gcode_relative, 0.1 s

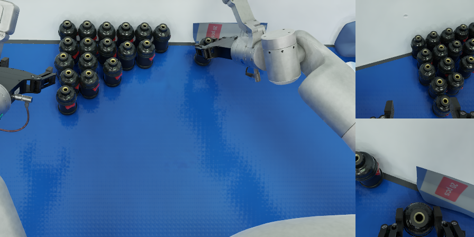R 615 -32 63, 64 30 -71, 42 -91 0, 36. L 463 333 177, 78 -20 -59, -24 -97 2, 71. Camera -1 203 857, 47 -17 -87, -8 -99 15

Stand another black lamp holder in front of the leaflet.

T1 G91 G1 X1.6 Y-0.5 Z-1.3 A0.0 B0.0 C0.0 S25.2
